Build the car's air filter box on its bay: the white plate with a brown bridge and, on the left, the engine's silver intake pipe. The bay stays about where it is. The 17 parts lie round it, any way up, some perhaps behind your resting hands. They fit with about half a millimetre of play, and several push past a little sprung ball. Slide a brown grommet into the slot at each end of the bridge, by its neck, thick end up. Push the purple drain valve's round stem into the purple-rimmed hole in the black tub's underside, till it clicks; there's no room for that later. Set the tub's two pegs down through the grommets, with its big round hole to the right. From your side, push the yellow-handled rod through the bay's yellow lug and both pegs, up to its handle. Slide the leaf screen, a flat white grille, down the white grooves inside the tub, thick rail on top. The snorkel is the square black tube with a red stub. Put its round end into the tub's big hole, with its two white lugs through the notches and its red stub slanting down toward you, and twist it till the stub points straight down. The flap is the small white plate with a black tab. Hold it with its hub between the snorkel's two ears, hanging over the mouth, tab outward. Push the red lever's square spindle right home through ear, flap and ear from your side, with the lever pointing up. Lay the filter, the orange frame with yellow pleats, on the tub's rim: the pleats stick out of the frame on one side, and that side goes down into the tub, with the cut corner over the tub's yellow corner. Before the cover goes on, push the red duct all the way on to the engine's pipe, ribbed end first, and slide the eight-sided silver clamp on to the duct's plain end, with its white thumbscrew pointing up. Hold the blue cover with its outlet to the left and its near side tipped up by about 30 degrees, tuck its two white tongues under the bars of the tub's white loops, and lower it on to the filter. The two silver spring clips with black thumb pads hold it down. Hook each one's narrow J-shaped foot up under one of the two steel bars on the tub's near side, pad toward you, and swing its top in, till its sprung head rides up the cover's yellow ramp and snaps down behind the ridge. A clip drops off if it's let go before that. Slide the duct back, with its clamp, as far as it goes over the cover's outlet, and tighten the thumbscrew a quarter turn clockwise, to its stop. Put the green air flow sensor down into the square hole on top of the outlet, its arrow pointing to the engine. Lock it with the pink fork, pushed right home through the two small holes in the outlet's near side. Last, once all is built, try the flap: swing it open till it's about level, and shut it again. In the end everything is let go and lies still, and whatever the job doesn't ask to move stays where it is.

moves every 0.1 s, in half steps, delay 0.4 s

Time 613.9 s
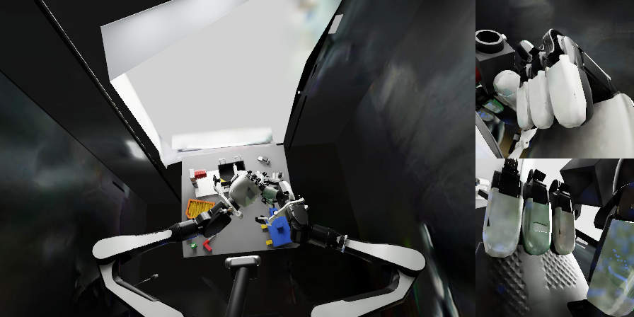C564 R513738340441466573470426440032 L509735342552577538564436542049

L492498496
L499506498
L500508497
L500506497
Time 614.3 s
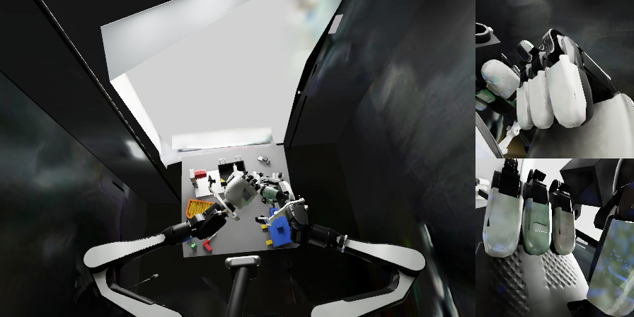C564 R513738340441466573470426440032 L505728340552576538564435542049

L500504497
L502504499
L502504499
L502504496
